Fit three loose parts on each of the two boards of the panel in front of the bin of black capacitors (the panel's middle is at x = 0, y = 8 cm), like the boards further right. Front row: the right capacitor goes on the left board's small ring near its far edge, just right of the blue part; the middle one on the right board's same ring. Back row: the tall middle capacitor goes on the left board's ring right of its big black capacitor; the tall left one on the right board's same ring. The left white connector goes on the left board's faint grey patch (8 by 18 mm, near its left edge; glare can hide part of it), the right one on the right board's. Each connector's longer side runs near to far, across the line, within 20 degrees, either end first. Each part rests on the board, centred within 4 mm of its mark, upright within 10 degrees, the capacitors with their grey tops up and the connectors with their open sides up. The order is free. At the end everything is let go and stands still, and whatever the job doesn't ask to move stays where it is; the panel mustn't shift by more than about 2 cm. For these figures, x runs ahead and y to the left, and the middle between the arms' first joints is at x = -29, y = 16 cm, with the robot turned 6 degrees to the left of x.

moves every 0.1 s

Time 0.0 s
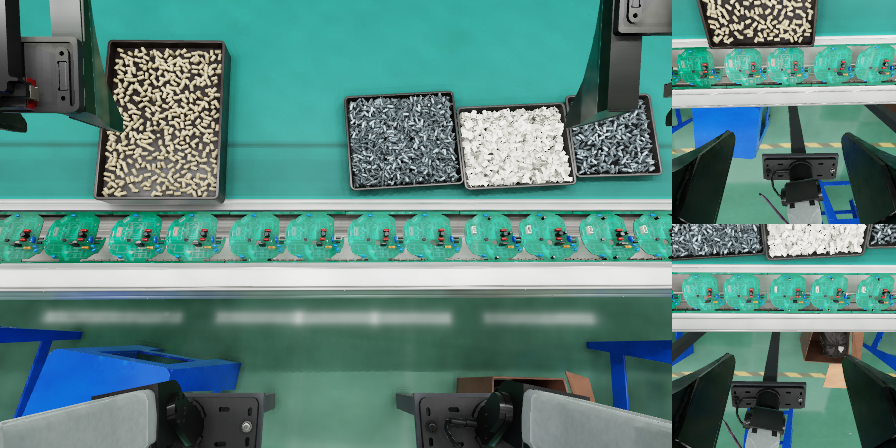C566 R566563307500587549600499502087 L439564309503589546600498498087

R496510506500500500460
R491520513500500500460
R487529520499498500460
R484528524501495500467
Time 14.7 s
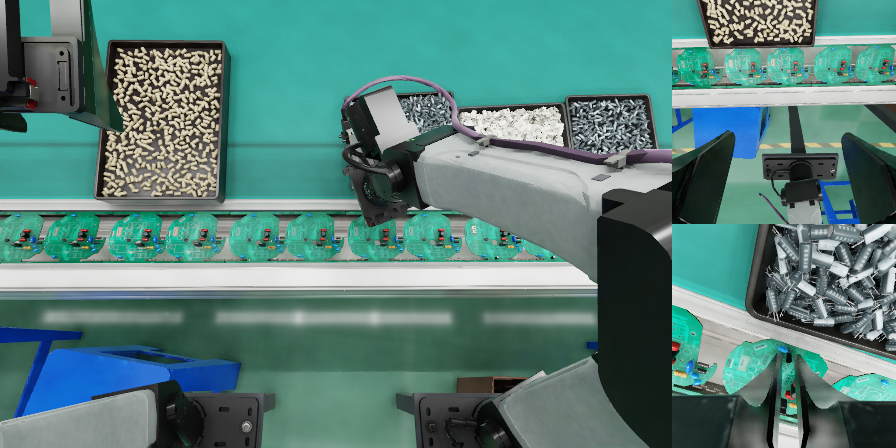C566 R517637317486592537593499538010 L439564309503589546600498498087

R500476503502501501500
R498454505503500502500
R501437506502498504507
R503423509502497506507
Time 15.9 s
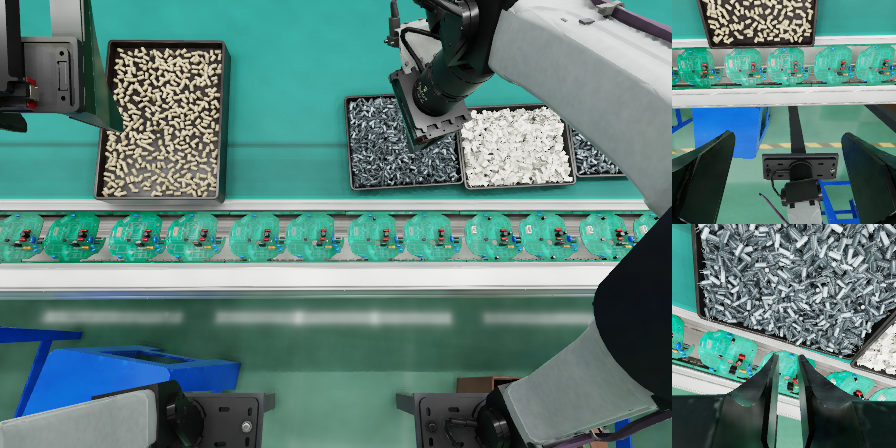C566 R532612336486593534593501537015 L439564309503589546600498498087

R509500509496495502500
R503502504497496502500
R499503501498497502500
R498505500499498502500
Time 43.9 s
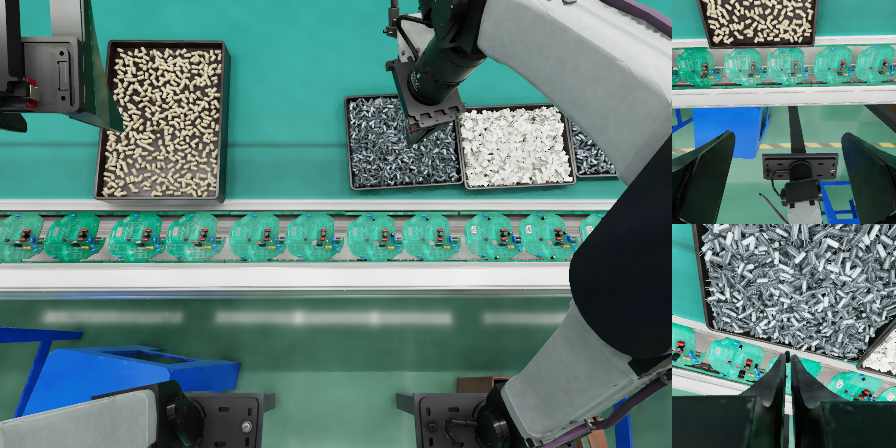C566 R531612336486594531595504530004 L439564309503589546600498498087

R522490470507495509500
R520490474508495509500
R520491474509495509500
R520494476509495508500
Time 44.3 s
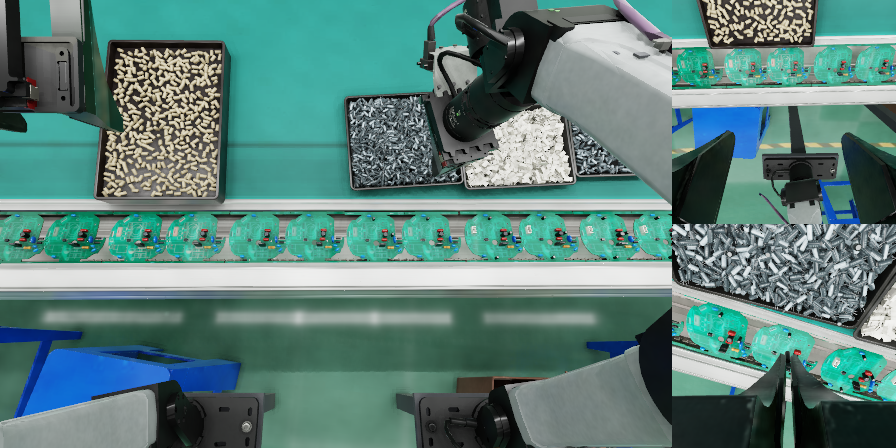C566 R540615324482593531595508530004 L439564309503589546600498498087

R520498476509495508500
R519501477509495508500
R516507479508495507500
R512510483509495506500
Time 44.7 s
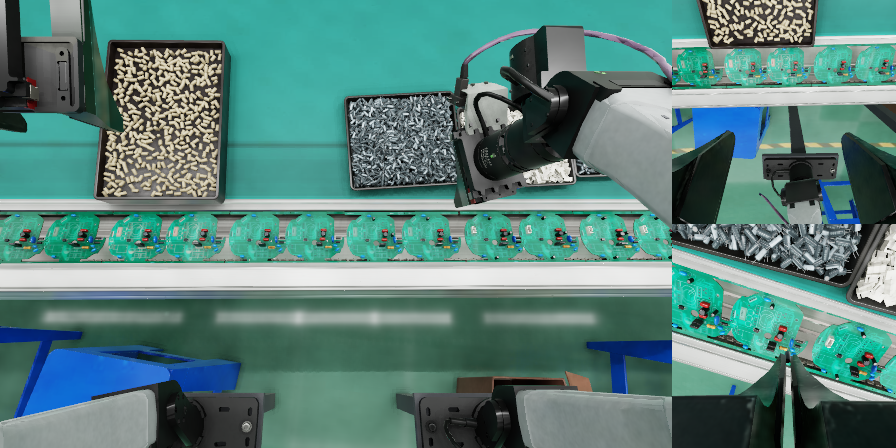C566 R548621314479592532595511529004 L439564309503589546600498498087

R507511488509494506500
R503503495509495505500
R499501502508496504500
R496500506507496503500
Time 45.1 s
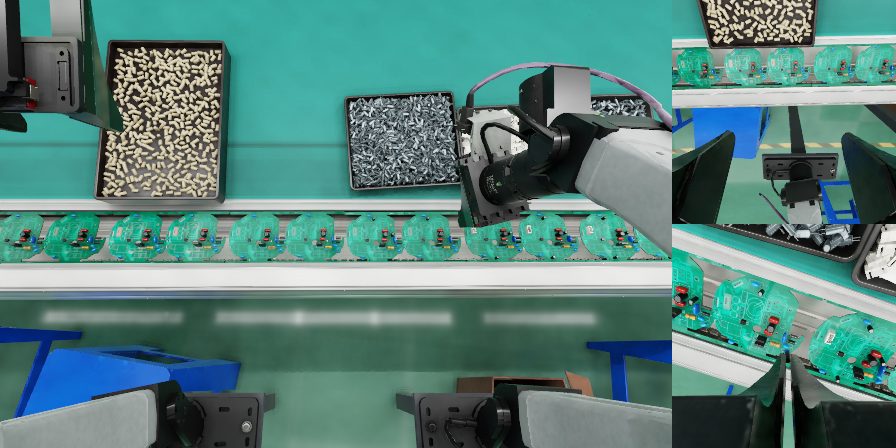C566 R551627310478592532594512531004 L439564309503589546600498498087

R495502505506497502500
R495503504504498502500
R495504503503498502500
R496505502
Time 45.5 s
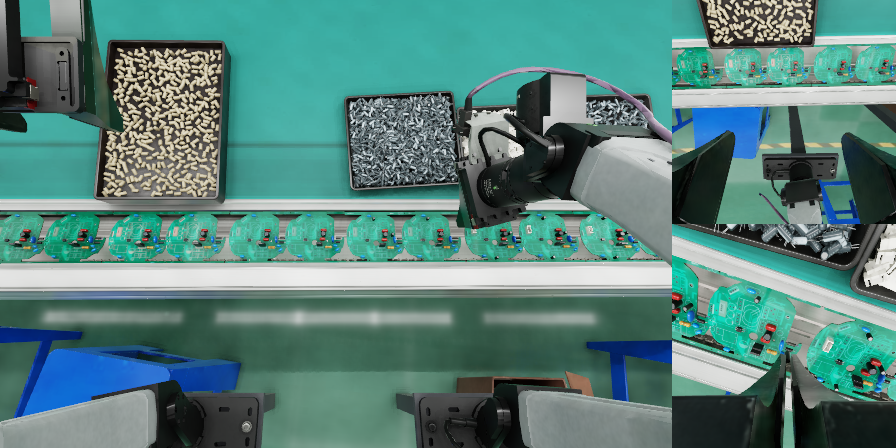C566 R551629311478591534594511531004 L439564309503589546600498498087

R496506500501499501500
R496507500
R496506500500500501500
R497504500
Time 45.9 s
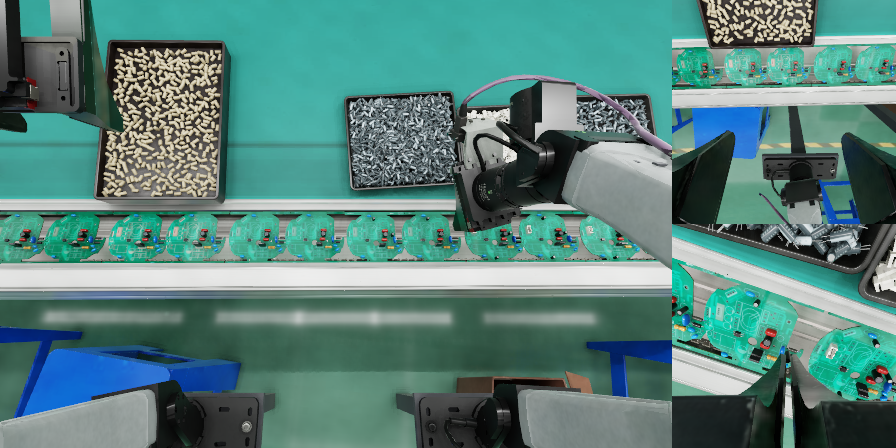C566 R550632311477592533594512531004 L439564309503589546600498498087

R498501500
R498499500
R498498500
R498498500
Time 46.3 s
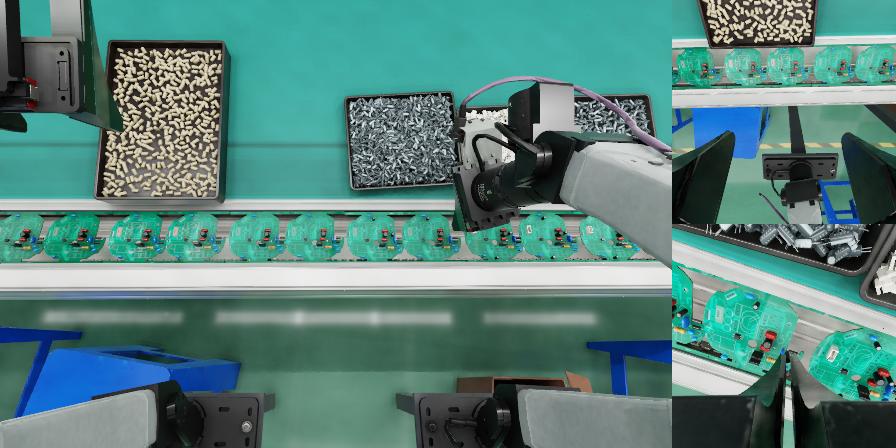C566 R550632311477592533594512531004 L439564309503589546600498498087

R498498499
R498498499
R498498499
R498498499
R498498499
R498498500
R499498500
R499497501
R499498500
R497501500
R496503500
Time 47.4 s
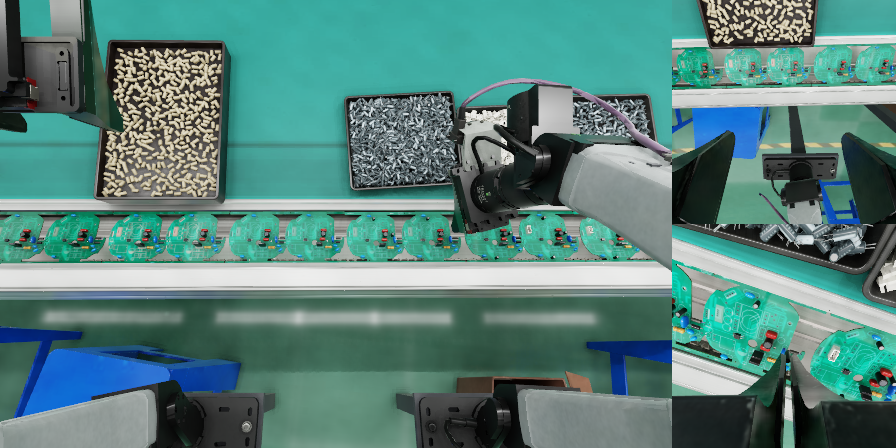C566 R550633310477592533594512531004 L439564309503589546600498498087

R495505500
R496505501
R497506502
R498506502
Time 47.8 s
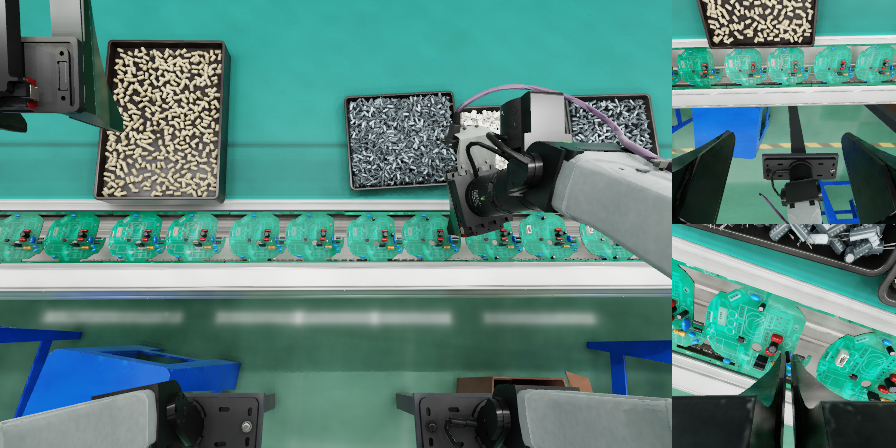C566 R548635310477591533594512531004 L439564309503589546600498498087

R498506502
R499504502
R499503502
hold
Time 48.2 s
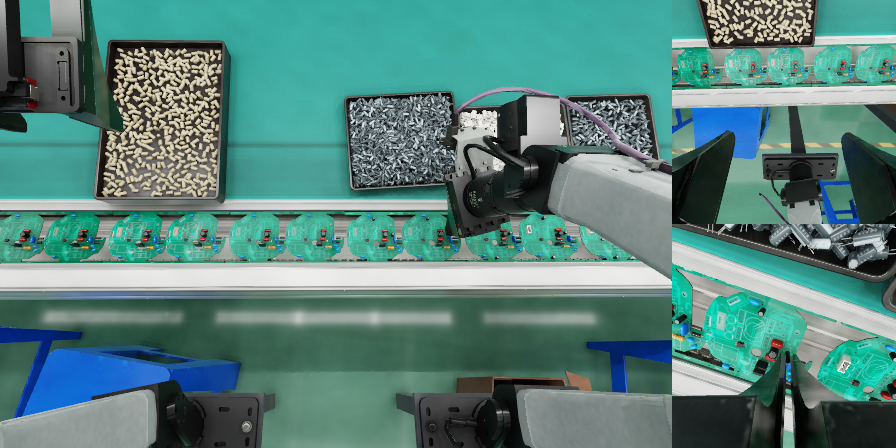C566 R548636310477591534594512531004 L439564309503589546600498498087

hold
hold
hold
hold
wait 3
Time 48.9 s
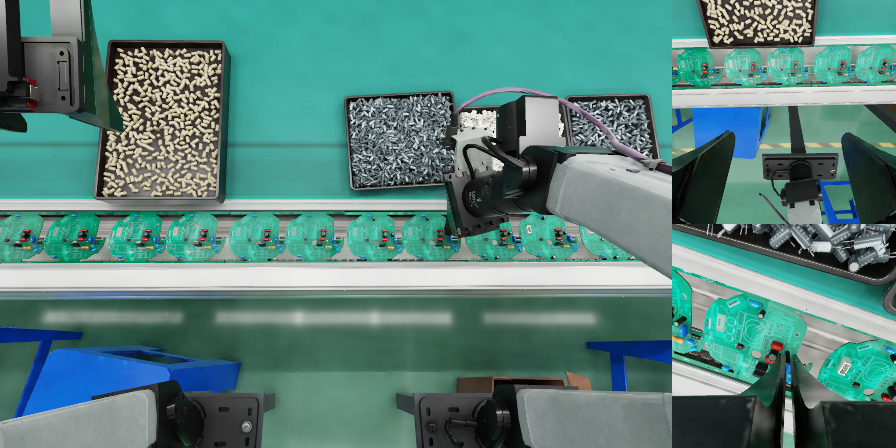C566 R548636311477591534594513531004 L439564309503589546600498498087

R500500499500500499514
R500499499500500499505
hold
R501498500500500500495
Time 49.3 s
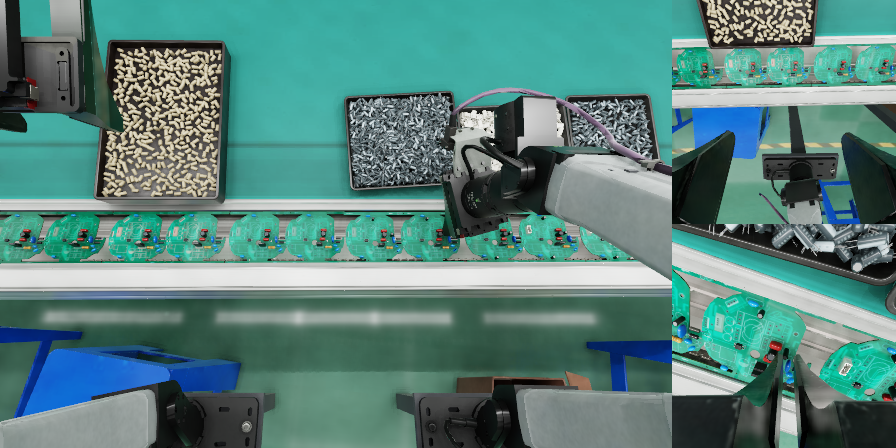C566 R548636310477591534594512531009 L439564309503589546600498498087

R501476502502500500500
R501454504504500500500
R506445506504509500517
R511443507504517499517
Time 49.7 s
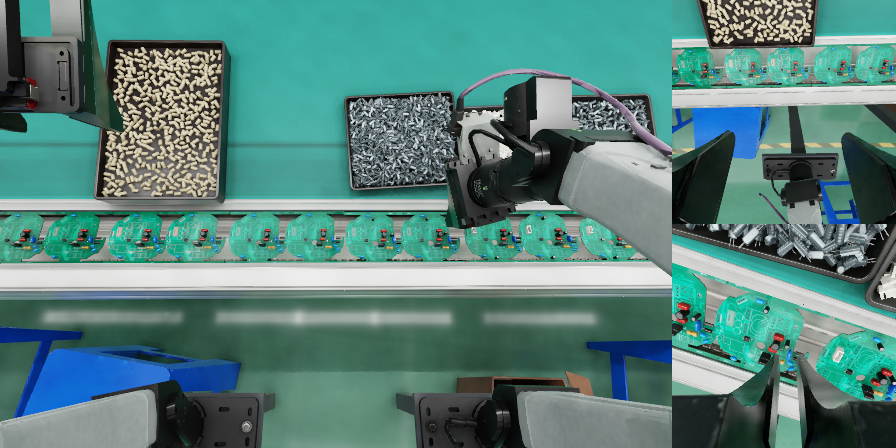C566 R548628313478590538595511529019 L439564309503589546600498498087

R517458504500524500511
R520471499495527501500
R524481500493529501500
R525486503492529501500
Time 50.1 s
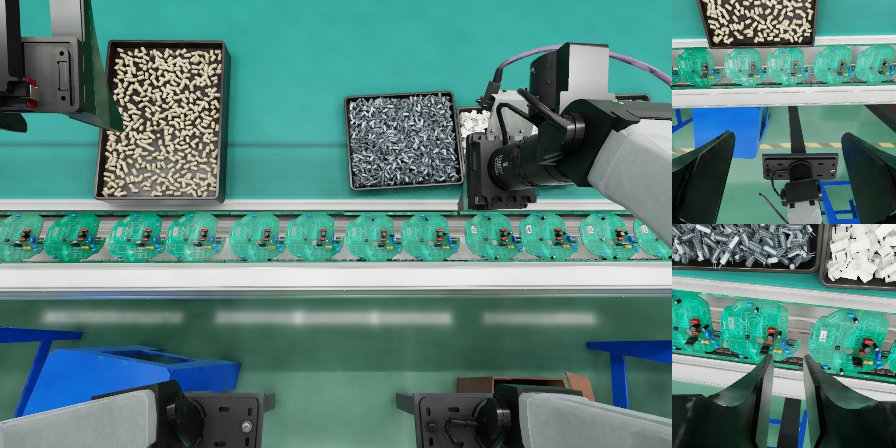C566 R553620314487591540599512505024 L439564309503589546600498498087

R525488505493529500500
R525489505494529500500
R525486505495529500500
R525483506496530499500
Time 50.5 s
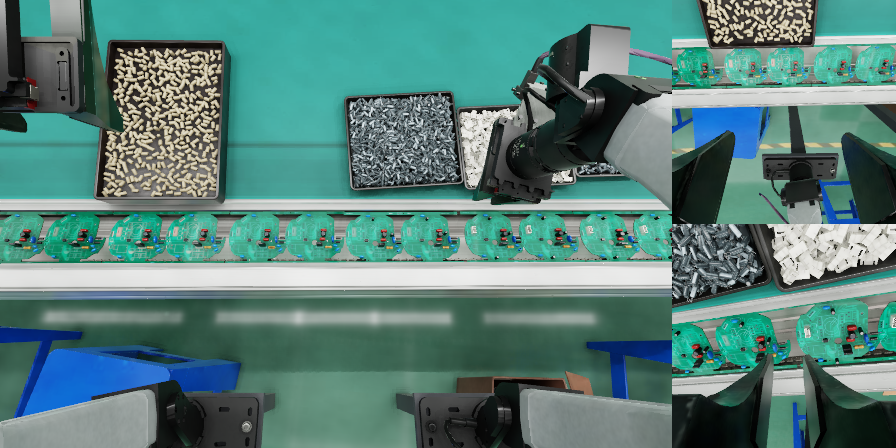C566 R559619316496593538597513478024 L439564309503589546600498498087

R525484507496530499500
R525485506496530499500
R526486504496530499500
R526487504496530498500
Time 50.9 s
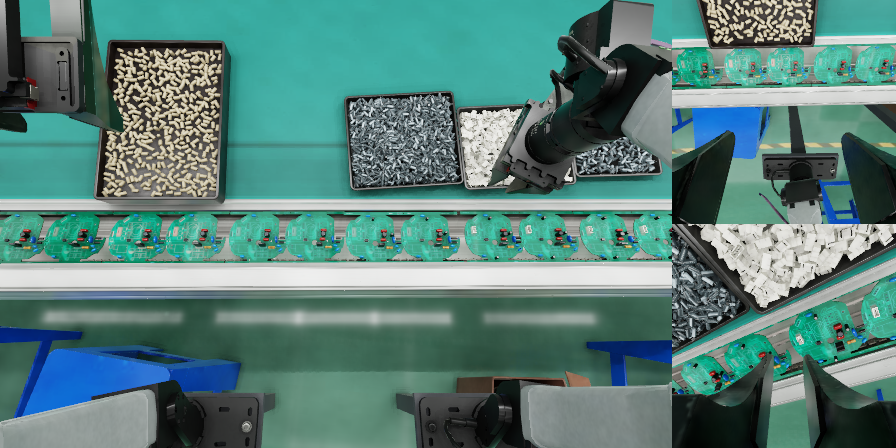C566 R565616320507593535587512452024 L439564309503589546600498498087

R526487503496530498500
R525487504495530498500
R526488503495530498500
R527488502495530498500
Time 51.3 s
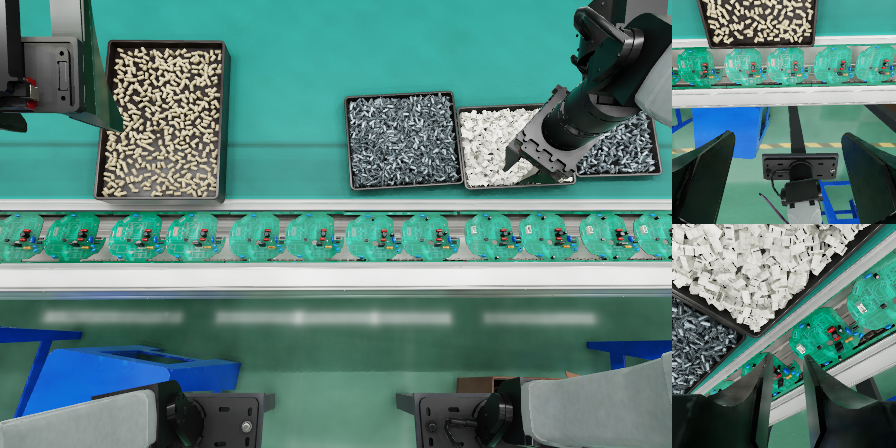C566 R570614323516594530571510430024 L439564309503589546600498498087

R527489500495530498500
R527489500495531498500
R527490501495531498500
R527490500495530498500
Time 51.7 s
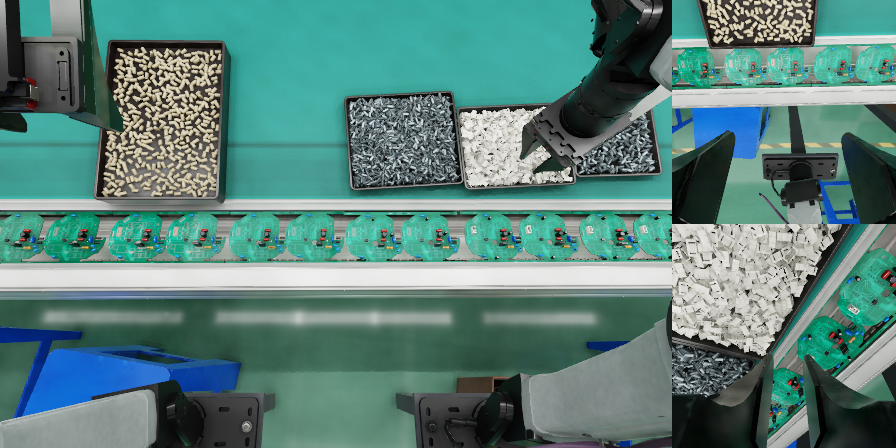C566 R576612326524595522549508413024 L439564309503589546600498498087

R528491499494530498500
R528491498494530498500
R528493499494530498500
R528494498493530498500
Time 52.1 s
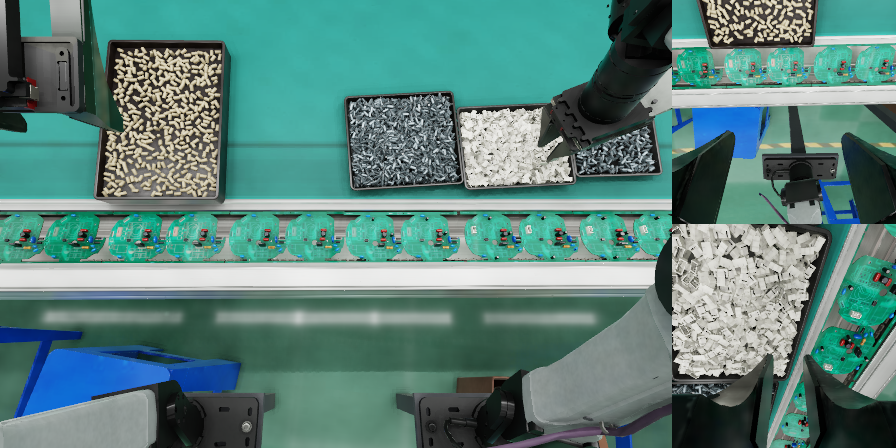C566 R583611330529595513524507403024 L439564309503589546600498498087

R528499498493530498500
R527503498493530498500
R520502493493522498500
R512505491494515498500
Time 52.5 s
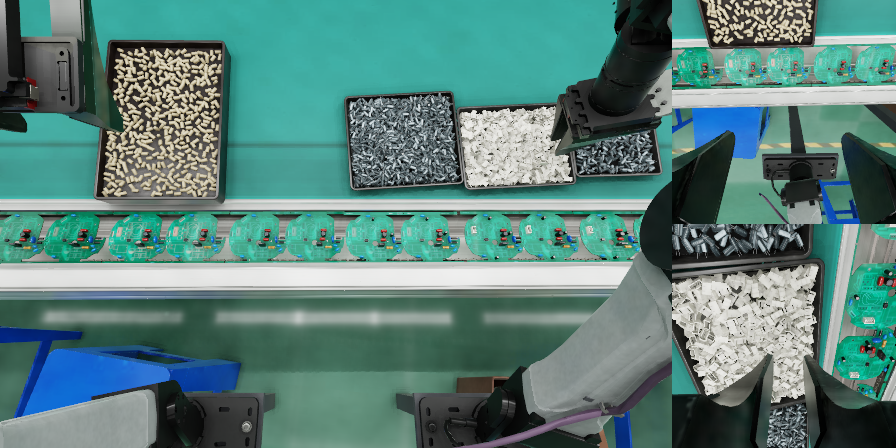C566 R589614334531595504500504400024 L439564309503589546600498498087

R507505490495508498500
R505507492495505498500
R504509493495503498500
R504511493495502498500
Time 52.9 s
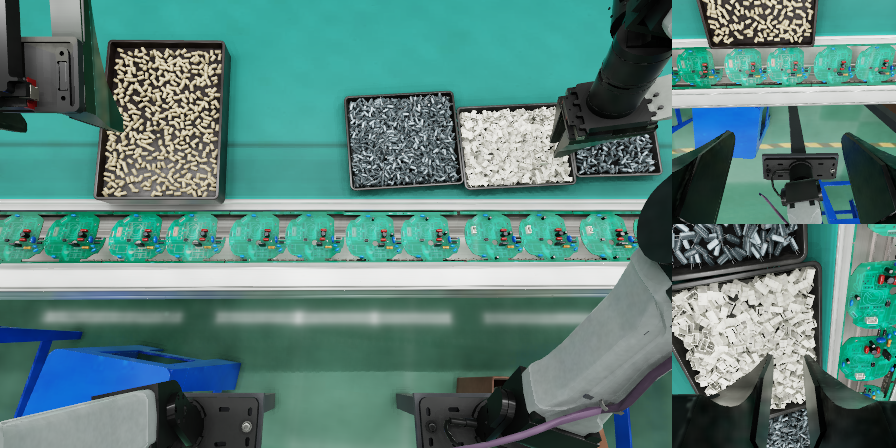C566 R589616334531595502495503400024 L439564309503589546600498498087

R504511494496502498500
R504511496496501497500
R504511497497501497500
R503510497497501497500
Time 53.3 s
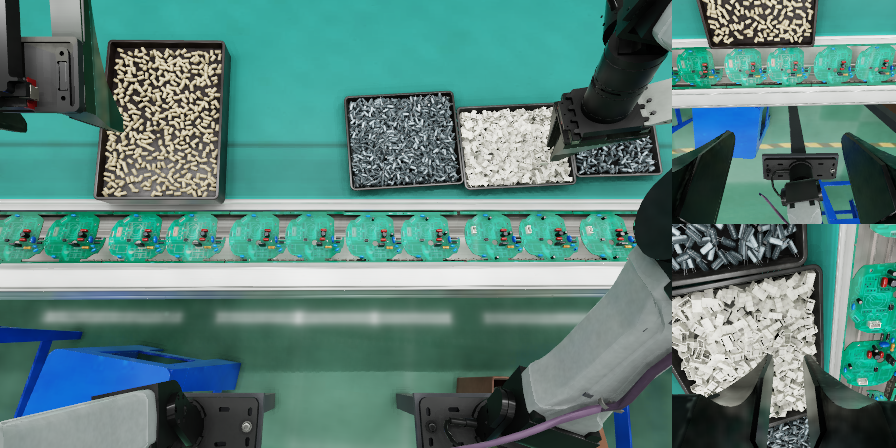C566 R589618334532595501494503400024 L439564309503589546600498498087

R503507496497501498500
R504504496497501498500
R504503495497501498500
R504502494497500498500
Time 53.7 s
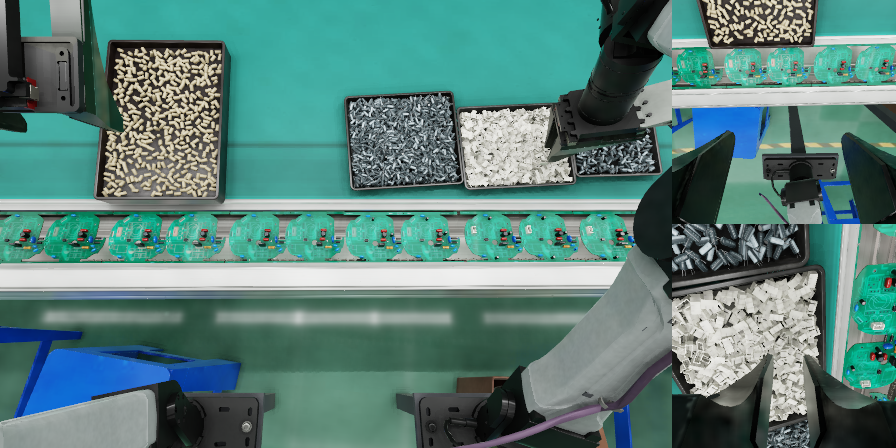C566 R589619334532595501494503400024 L439564309503589546600498498087

R504502494496500498500
R504502494496500498500
R504502494496500498500
R503501494496500498500
R504501494497500498500
R503501494497500498500
R503501494497500498500
R503501493496500498500
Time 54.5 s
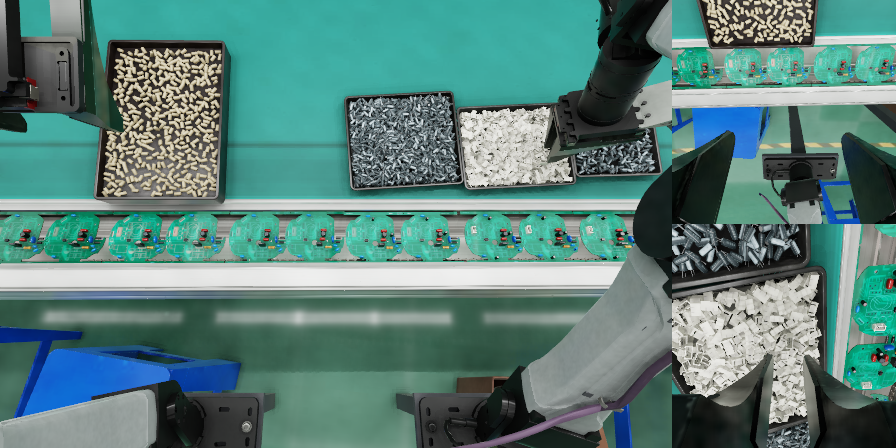C566 R589620334532595501494503400024 L439564309503589546600498498087

R503500493496500498500
R503500493496500498500
R505505494496500497500
R506509495496501496500
R506511495495501496500
R505512496495501497500
R504512497496500497500
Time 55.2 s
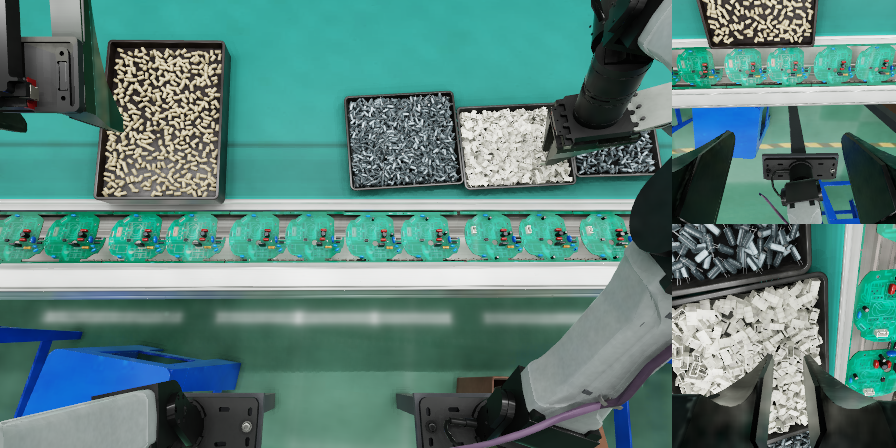C566 R590622335534594500493502400024 L439564309503589546600498498087

R504508496497500497500
R504507496497500497500
R504507496497500498500
R502505496
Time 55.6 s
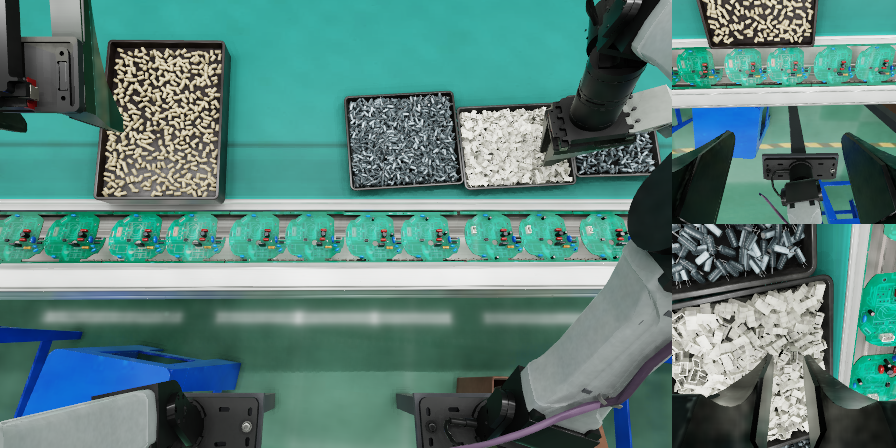C566 R590624335534594500494503400024 L439564309503589546600498498087

R500504496497500500500
R500504495
R500503495
R500503495
R500503495497500500500
R500503495497500500500
R500503495497500500500
R500503494497500500500
R500503494497500500500
R500503494497500500500
R500502495
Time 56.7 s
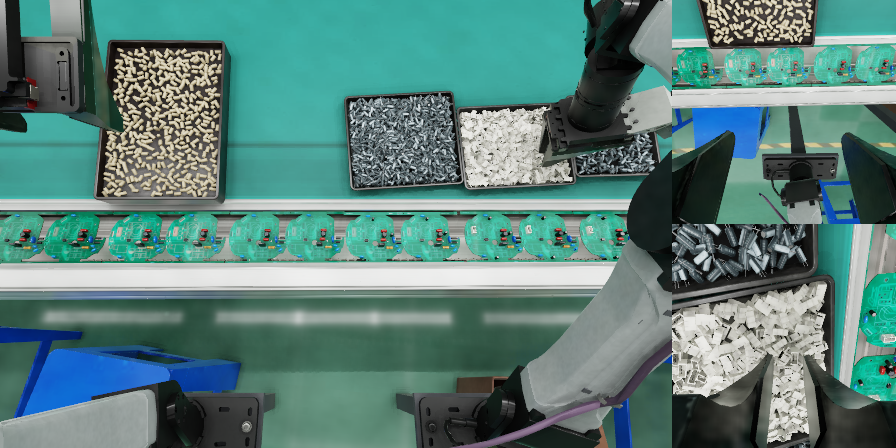C566 R590624335534594500494502400024 L439564309503589546600498498087

R501502495
R500502495
R500502495
R501502495
R500502495
R500502495
R501502495
R501502496
R501502496
R501501496
R501501496
R501501496
R501500496
R500501496
R501501496
R501501496
R501500496
R501501496
R500501496
R501500496
R501500496
R501501496
R501500496
R500501496
R501501496
R501501496
R501501496
R501500496
R501501496
R500500496
R501500496
R501500496
R501501496
R500500496
R500500496
R501500496
R501500496
R501500496
R501500496
R501500496
R501500496
R500500496
R501500496
R501500496
R501499497
R500499495
R500499494497500500500
R500499494
R500499494
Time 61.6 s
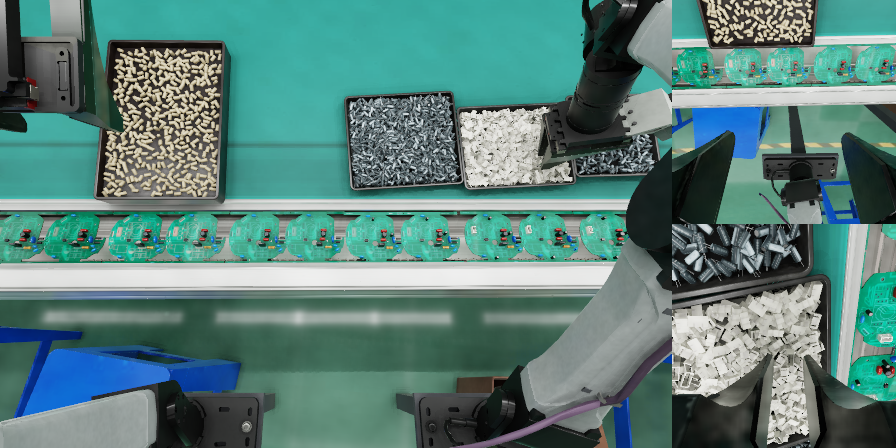C566 R590625335534594498494501400024 L439564309503589546600498498087

R500499496
R501498497
R501498497
R501498497
R501498497
R501498497
R501498498
R501498497
R501498497
R501498498
R501498498
R501498498499500500495
R501498498499500500495
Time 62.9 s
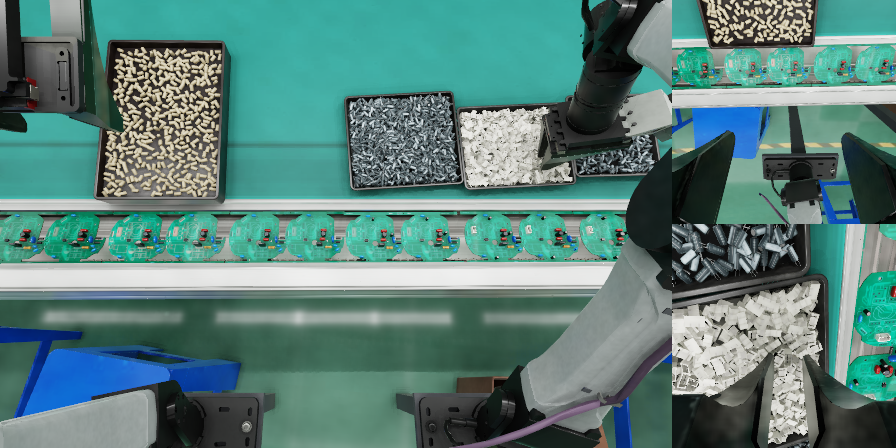C566 R590625334534594498494500400021 L439564309503589546600498498087

R501498498499500500495
R501498498499500500495
R501498498499500500495
R501497498499500500495
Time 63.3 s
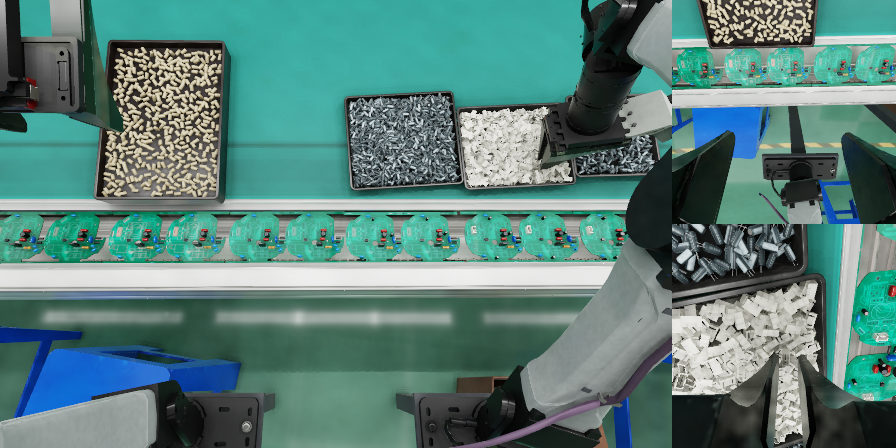C566 R589625334533594497494499400015 L439564309503589546600498498087

R501497500500500500495
R501497501500500499495
R501497502501500499495
R501497502501500499495
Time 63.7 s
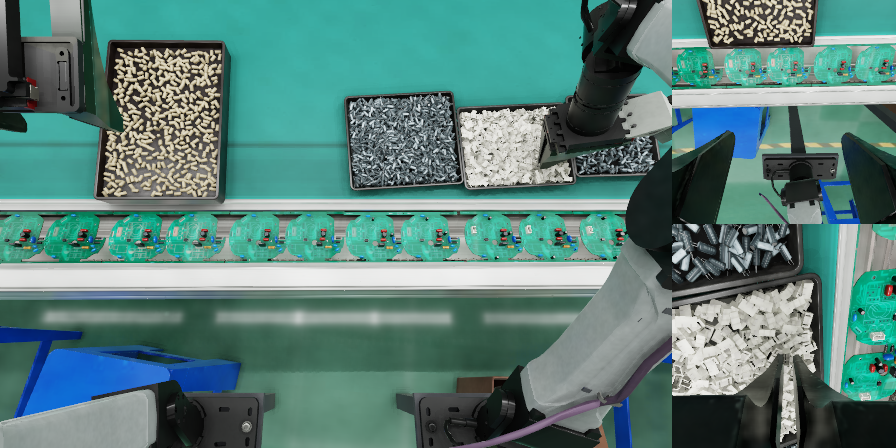C566 R589625333533594496494498400006 L439564309503589546600498498087

R502472502503500499495
R501447501505500498495
R491445496504492501500
R480452488502484503500
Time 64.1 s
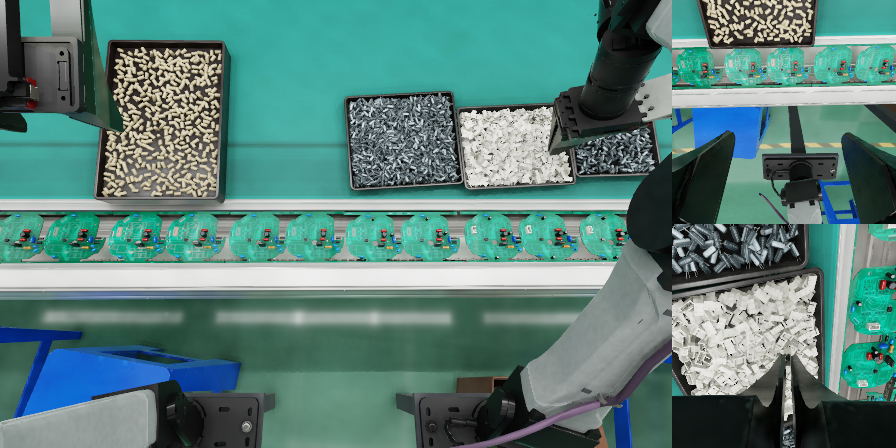C566 R590617334534594498496499400004 L439564309503589546600498498087

R470465484503476503508
R463472489506472503500
R460482490507470503500
R461486497510469503500
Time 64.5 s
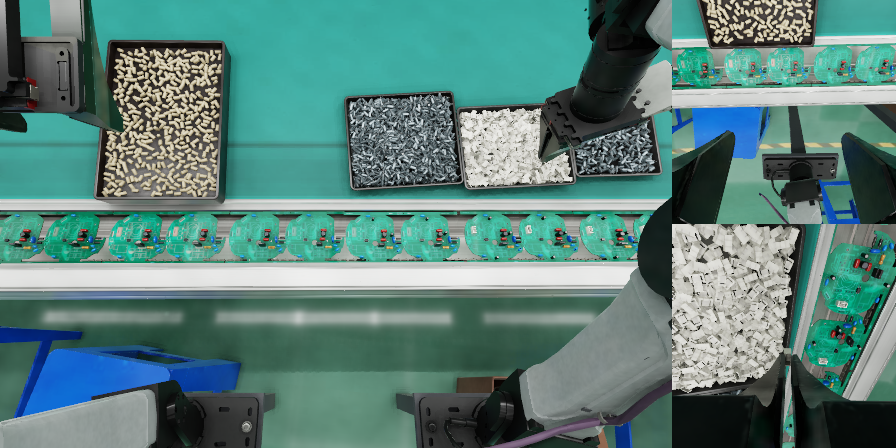C566 R580612327532595503521496402005 L439564309503589546600498498087

R463489500511469503500
R465489501511469502500
R466489503512470502500
R466489503512470502500
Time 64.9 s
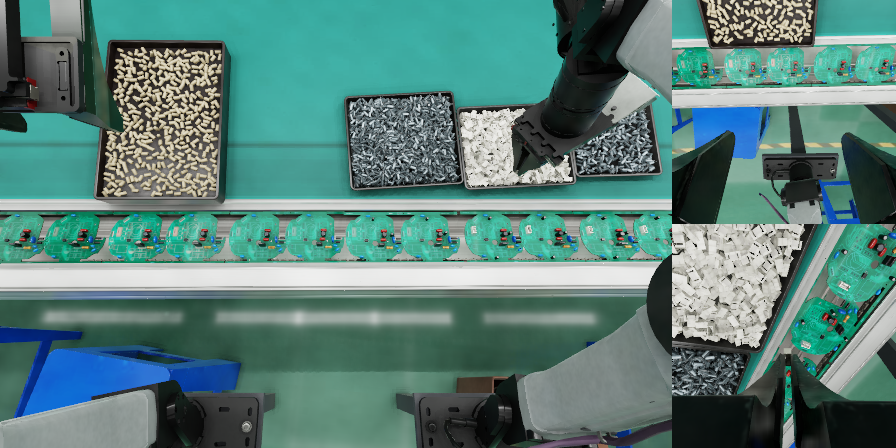C566 R570613322528595512547497412005 L439564309503589546600498498087

R467490503512470503500
R467490503512470503500
R467492503512471503500
R466493503512471503500
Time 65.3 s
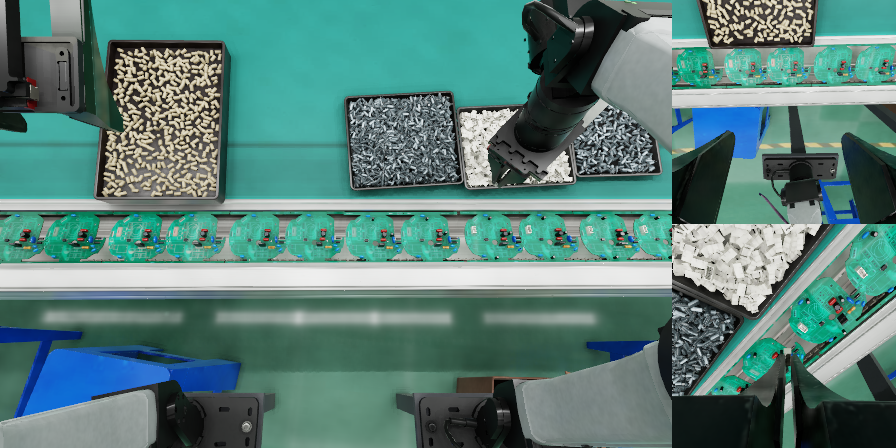C566 R562614319523595520569498428005 L439564309503589546600498498087

R465494503512471503500
R465495503512470504500
R465496503513470504500
R464497503513470504500
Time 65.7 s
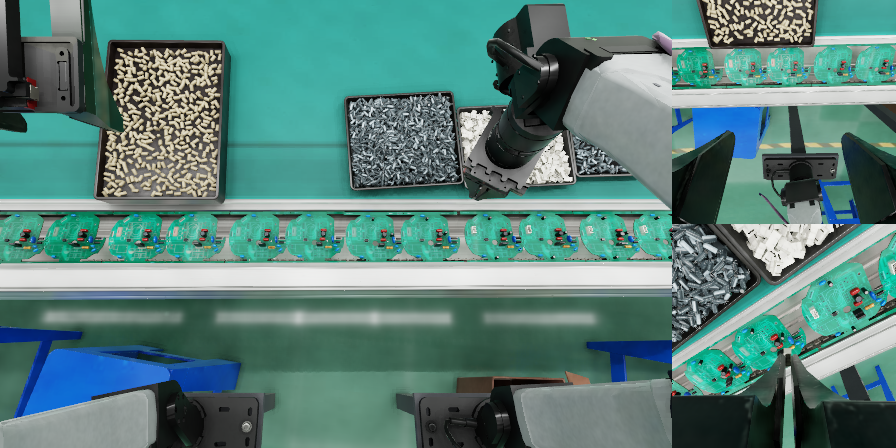C566 R553617315516595527586499450005 L439564309503589546600498498087

R463498503513470504500
R462499503512470505500
R461501503512471505500
R460502502512471506500
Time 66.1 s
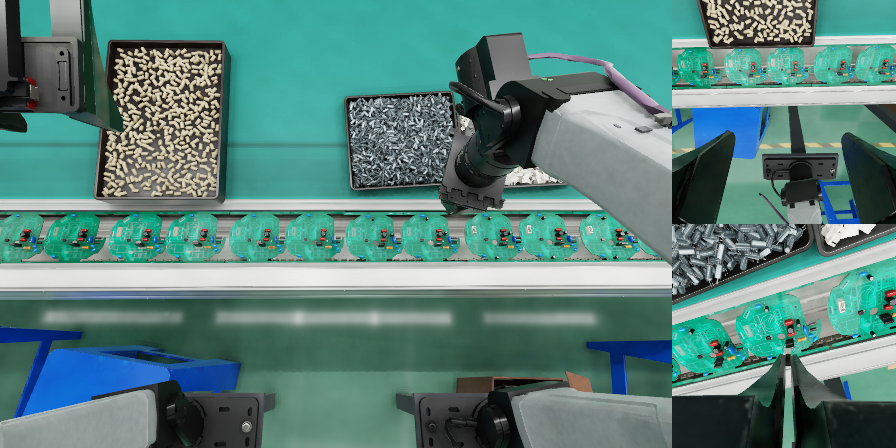C566 R544621311508595531597500475005 L439564309503589546600498498087

R461506502512472506500
R464508504512475506500
R468507507511479506500
R477506511511486505500
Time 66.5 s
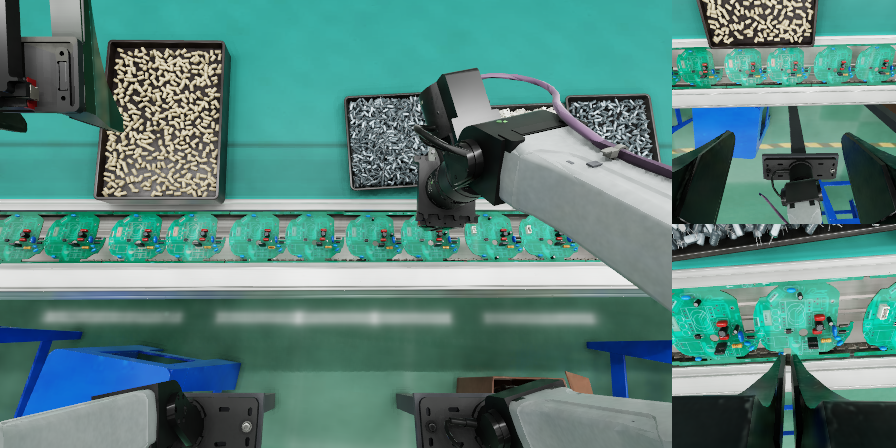C566 R537627308502595532600500497005 L439564309503589546600498498087

R483505514510492505500
R488506513509496504500
R489506513507497504500
R490507511506498504500
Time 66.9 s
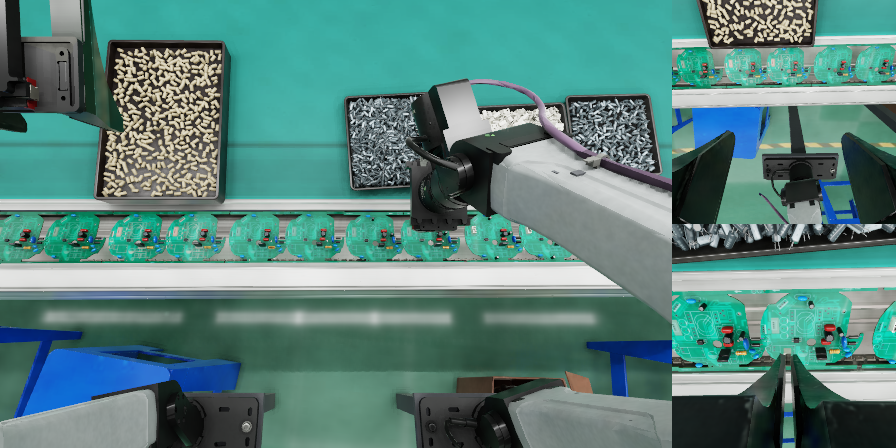C566 R536630309500594535600500500005 L439564309503589546600498498087

R491507511506498503500
R492507510506499503500
R492507510506499502500
R493505510506500502500
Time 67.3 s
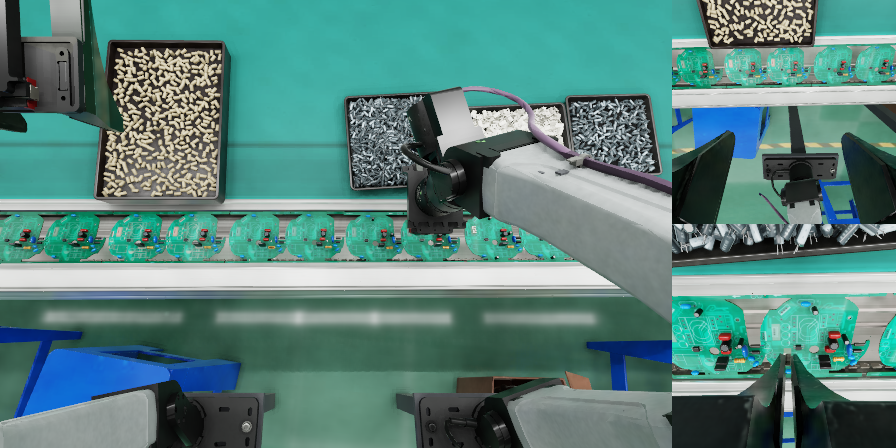C566 R535633309500594534600499500005 L439564309503589546600498498087

R494502510506500502500
R494499510506500503500
R494498510506500503500
R494498510506500503500
R494498510506500503500
R494498510506500503500
R494498510506500503500
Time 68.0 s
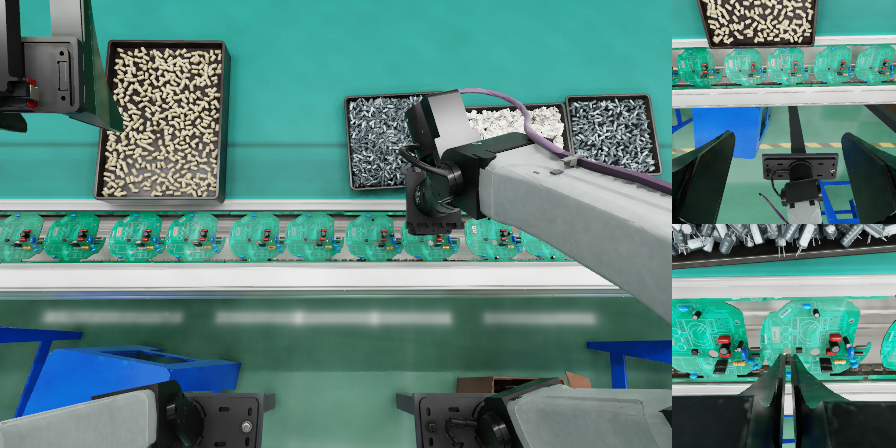C566 R535634309501594534600499500005 L439564309503589546600498498087

R494498509506500503500
R495498508505500503500
R495498506504500502500
R496497506504500502500
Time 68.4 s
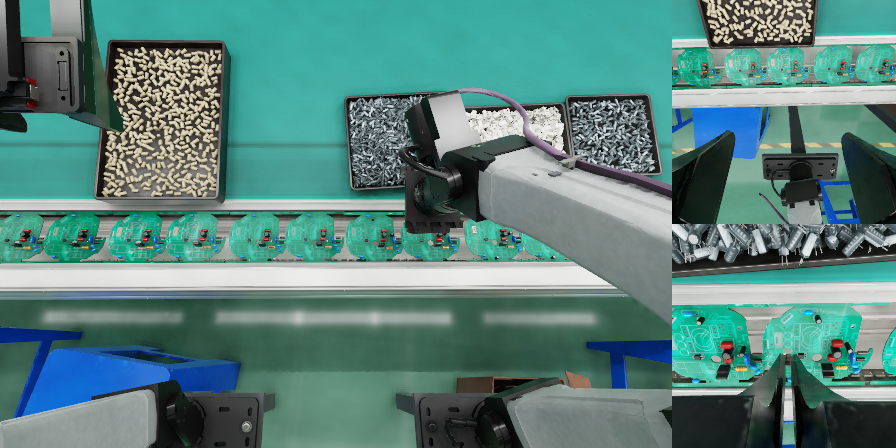C566 R535634310500593536600500500005 L439564309503589546600498498087

R496497505503500502500
R497498504503500502500
R497498504503500502500
R497498504503500502500
R497497504503500502500
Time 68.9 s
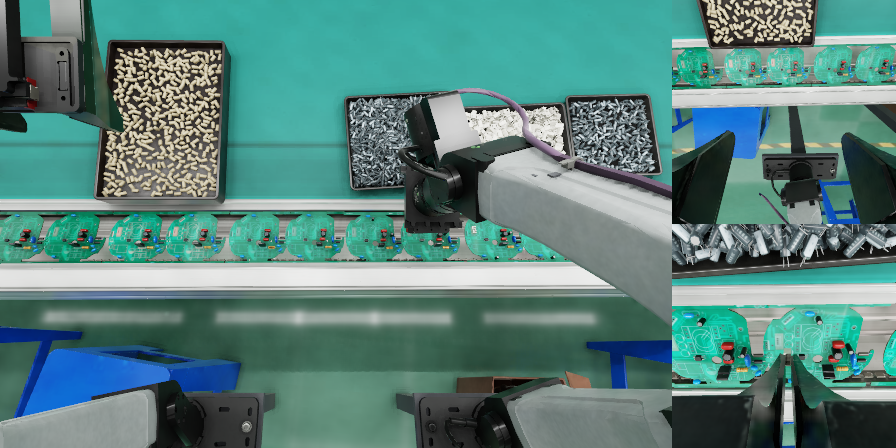C566 R534634310500593537600500500005 L439564309503589546600498498087

R497497504503500502500
R497497504503500502500
R497497504503500502500
R497497504503500502500
R497497504503500502500
R497497504
R497496503
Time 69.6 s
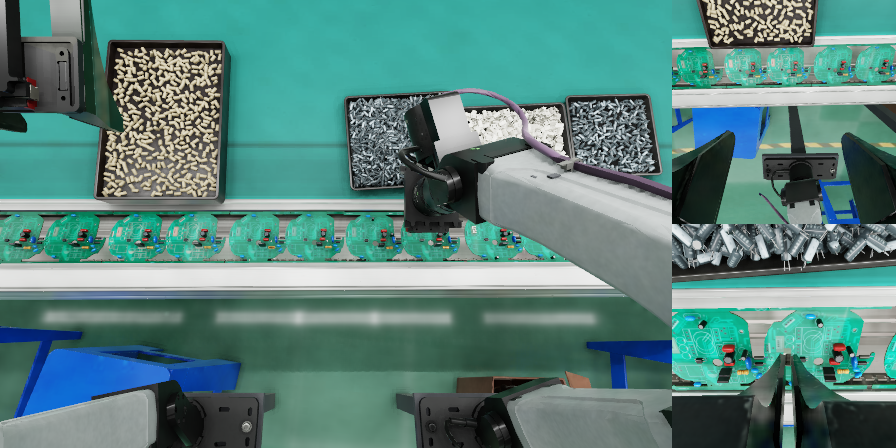C566 R534635311500593538600500500005 L439564309503589546600498498087

R497496502
R498496501
R498497501
R496500502
R495503503502500501500
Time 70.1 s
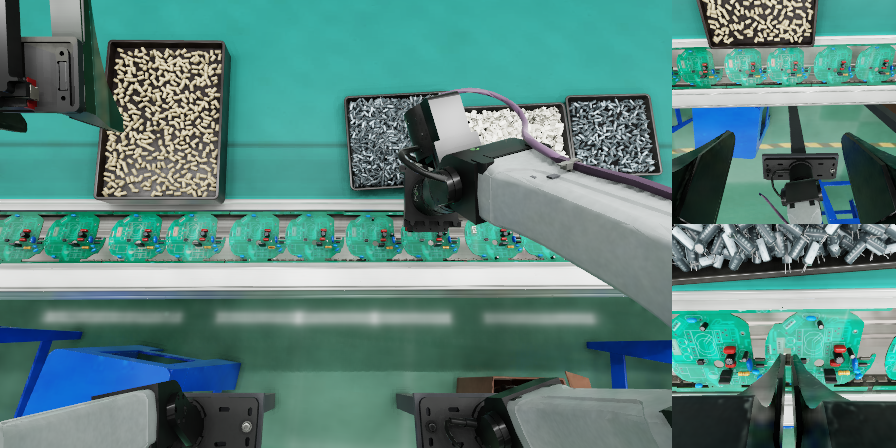C566 R534635311499592538600501500005 L439564309503589546600498498087

R495504503
R496506502
R497508502
R498508501
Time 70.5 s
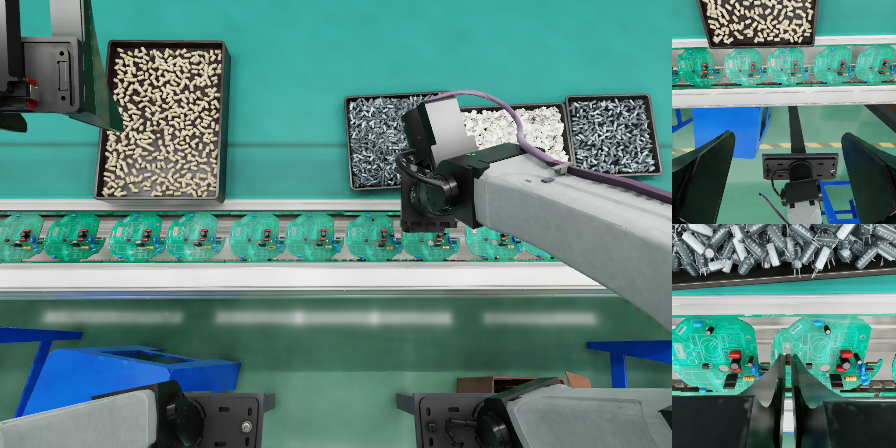C566 R533636312498592540600502500005 L439564309503589546600498498087

R498508500
R499506500
R499505501
R500505499
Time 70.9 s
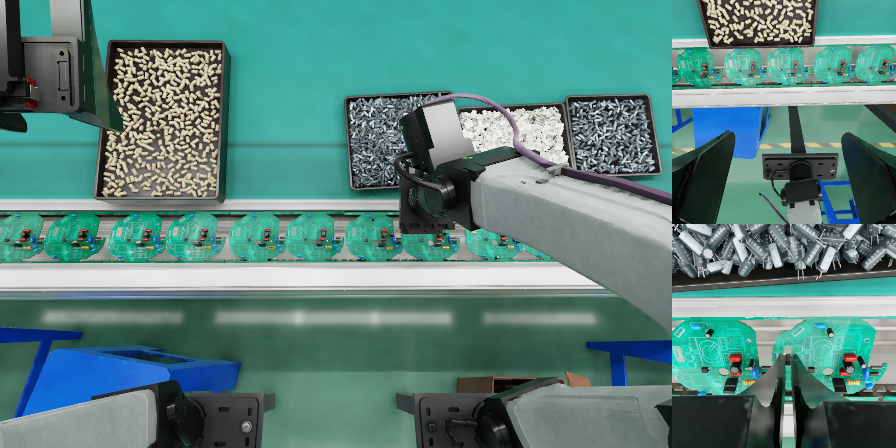C566 R533637312498592540600502500005 L439564309503589546600498498087

R501505497
R501504497
R500503498
hold
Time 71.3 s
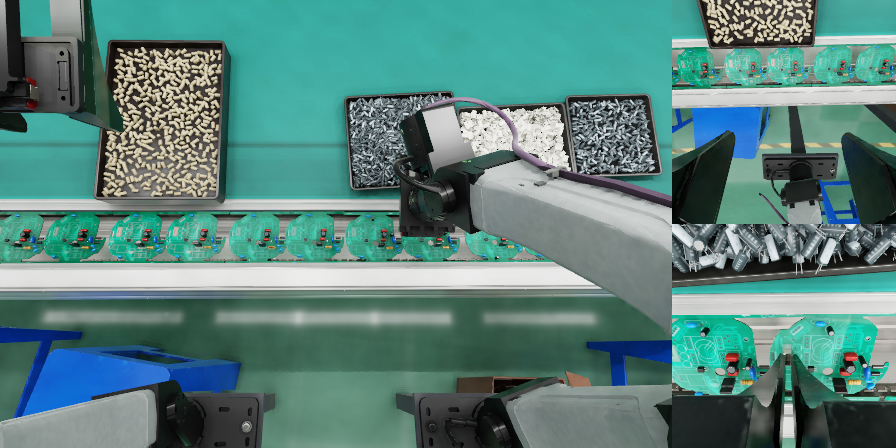C566 R533638311498592540600502500005 L439564309503589546600498498087

hold
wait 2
R500501500499500499514
R500500500499500499513
R501500500499500499509
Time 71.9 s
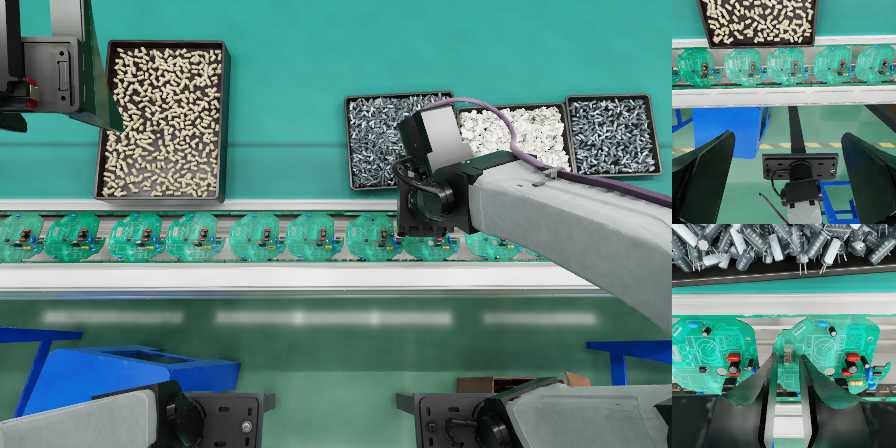C566 R532638311498592540600502500017 L439564309503589546600498498087

hold
R500477503501500500500
R500454505503500501500
R506442508503509501500
R512437511503517502500
